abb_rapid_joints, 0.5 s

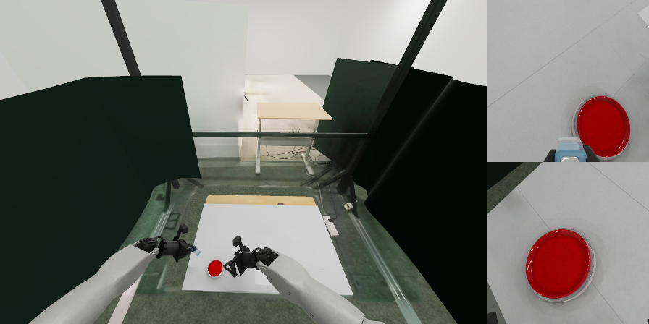R joints -16 -19 53 78 -36 -31 16, 479 122 101, 22 74 -64, 74 -56 -38, 81. L joints 10 52 -37 -78 43 22 41, 520 306 139, 30 -68 -67, -67 -65 36, 14. Torso joints -129. Base. Camera 155 60 951, 79 0 -62, 0 -100 -1
T_ROB_R: MoveAbsJ [-15.8,-19.0,53.2,77.6,-35.9,-30.7,16.3], vmax, fine, tool0;
T_ROB_R: g_MoveTo 80.8;
T_ROB_L: MoveAbsJ [9.9,52.2,-37.3,-78.0,42.8,21.5,41.4], vmax, fine, tool0;
T_ROB_L: g_MoveTo 13.9;
Set_torso [-128.7];
Set_base [0.0,0.0,0.0];

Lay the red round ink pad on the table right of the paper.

T_ROB_R: MoveAbsJ [-21.2,-17.8,62.7,78.6,-25.1,-36.9,11.7], vmax, fine, tool0;
T_ROB_R: g_MoveTo 87.8;
T_ROB_L: MoveAbsJ [10.7,57.1,-39.3,-81.3,29.3,17.8,38.4], vmax, fine, tool0;
T_ROB_L: g_MoveTo 0.0;
Set_base [-0.1,0.0,0.0];
